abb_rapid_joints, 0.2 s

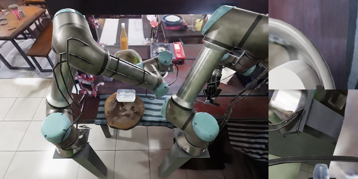R joints 48 -61 110 -81 -111 53, 251 -511 135, -83 26 -50, 56 26 -79, 20. L joints 20 -63 104 -138 -70 -159, 426 -176 160, 36 1 -93, -93 -1 -36, 3. Camera -265 -13 901, 63 0 -78, -1 -100 0
T_ROB_R: MoveAbsJ [47.5,-61.4,109.7,-80.7,-111.5,52.6], vmax, fine, tool0;
T_ROB_R: g_MoveTo 20.0;
T_ROB_L: MoveAbsJ [20.2,-63.1,103.8,-138.2,-69.9,-159.2], vmax, fine, tool0;
T_ROB_L: g_MoveTo 3.2;

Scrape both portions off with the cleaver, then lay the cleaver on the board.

T_ROB_R: g_MoveTo 0.0;
T_ROB_L: MoveAbsJ [25.3,-51.8,88.6,-136.3,-70.8,-153.5], vmax, fine, tool0;
T_ROB_L: g_MoveTo 0.0;
